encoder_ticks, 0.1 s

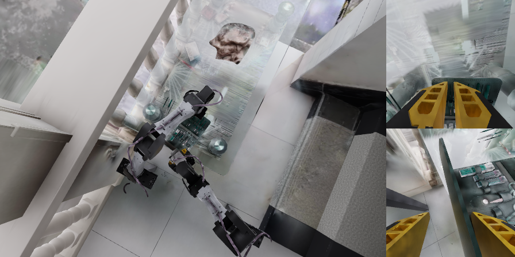R joints 70 117 61 13 3 1, 179 160 15, 29 67 -68, 92 -39 1, 67. L joints -17 128 103 -58 -1 -7, 440 178 32, 12 -2 -99, -17 -98 0, 9. Camera 226 88 1043, 12 6 -99, 46 -89 0
2845,3380,2744,2193,2085,2062,67,1850,3506,3223,1384,2042,1969,9

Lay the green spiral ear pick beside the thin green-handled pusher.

2845,3396,2724,2179,2077,2071,66,1852,3517,3211,1406,2039,1971,9
